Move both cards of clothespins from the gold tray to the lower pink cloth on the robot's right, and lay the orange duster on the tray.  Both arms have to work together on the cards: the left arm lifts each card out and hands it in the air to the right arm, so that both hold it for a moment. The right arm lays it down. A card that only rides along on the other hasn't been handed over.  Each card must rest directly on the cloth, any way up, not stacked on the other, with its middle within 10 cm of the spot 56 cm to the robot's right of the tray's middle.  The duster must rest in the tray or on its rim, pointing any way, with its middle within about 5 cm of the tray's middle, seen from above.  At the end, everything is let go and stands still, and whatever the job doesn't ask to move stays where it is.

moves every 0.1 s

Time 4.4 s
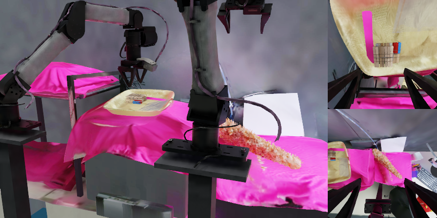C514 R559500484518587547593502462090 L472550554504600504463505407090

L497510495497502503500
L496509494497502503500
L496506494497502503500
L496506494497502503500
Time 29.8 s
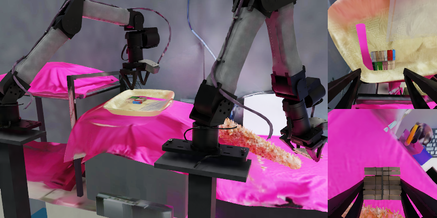C514 R608592468537591518544500410065 L474553548506600504460506409088

R495504498 L490514497496493506500
R498501500 L494508498498495504500
L497502499499497502500
L497501499499497501500
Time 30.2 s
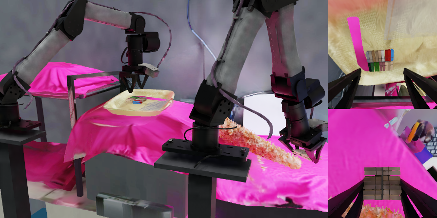C514 R607593467537591518544500410065 L473555548502600502462502407088

L497501500
L498501500
L498501500
L498501499
L498501499
hold
L498501499
L498501499
R500500500500500500520
R500500500500500500520 L498501499
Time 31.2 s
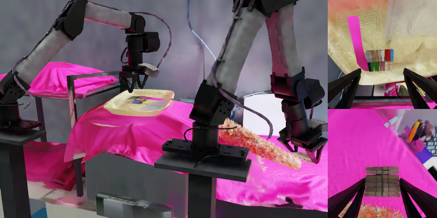C514 R607593467537591518544500410077 L473555548502600502463502407088

R500500500500500500514 L498501499
hold
hold
hold
R500496500500500500506
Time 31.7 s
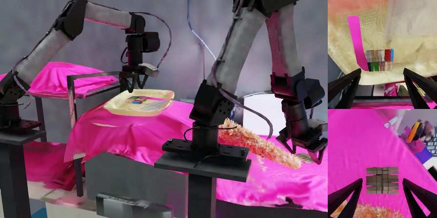C514 R607593467537591518544500410085 L473555548502600502464502407088

R500492500500500500506
R499481500500499500500
R499471501500497500500
R498461503500492500500
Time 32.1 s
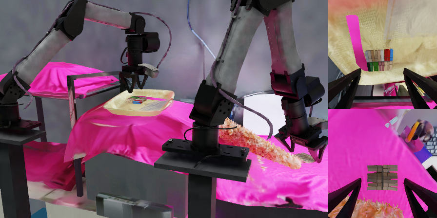C514 R606590467536592518546500411089 L473555547502600501464502407088

R497458505500488499500
R494464506500482500500
R491470506499478501500
R489473507499475501500
